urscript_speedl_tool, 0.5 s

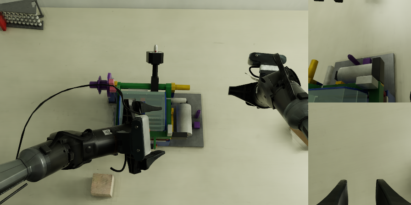R 299 727 353, 19 92 34, 97 -14 -19, 28. L 33 692 244, 80 49 36, 9 48 -87, 99. Camera 849, 3 91 42, 100 -4 0

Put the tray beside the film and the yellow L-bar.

speedl(in_tool([-0.035, 0.108, 0.018, -0.32, -0.04, -0.62]), a=5) # right
rq_move(181) # right
speedl(in_tool([-0.001, 0.001, 0.000, 0.00, 0.00, 0.00]), a=5) # left
rq_move(0) # left
